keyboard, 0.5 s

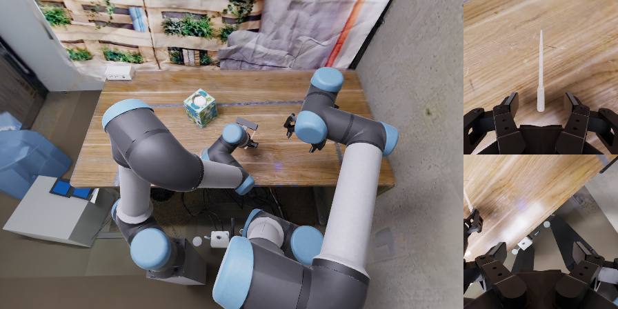R 236 737 464, -1 100 -3, 74 -1 -67, 85. L 62 982 623, 22 88 43, 89 0 -46, 59. Camera 1036, -1 87 49, 100 1 0

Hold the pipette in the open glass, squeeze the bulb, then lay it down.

L> a1 r11 s2 z26
